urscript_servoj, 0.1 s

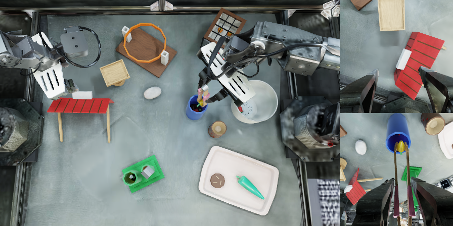R joints -19 -9 17 16 68 122, 59 -107 210, -18 30 -94, -82 -57 -3, 22. L joints 26 -27 37 0 65 3, 119 238 181, 10 -24 -97, -92 -38 0, 64. Camera -122 -7 845, 21 -2 -98, -1 -100 2
servoj([-0.3310, -0.1530, 0.3028, 0.2863, 1.1856, 2.1271]) # right
rq_move(169) # right
servoj([0.4620, -0.4790, 0.6484, -0.0082, 1.1310, 0.0489]) # left
rq_move(4) # left

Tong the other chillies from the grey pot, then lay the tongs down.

servoj([-0.3240, -0.1214, 0.3066, 0.2854, 1.1544, 2.1278]) # right
rq_move(255) # right
rq_move(0) # left
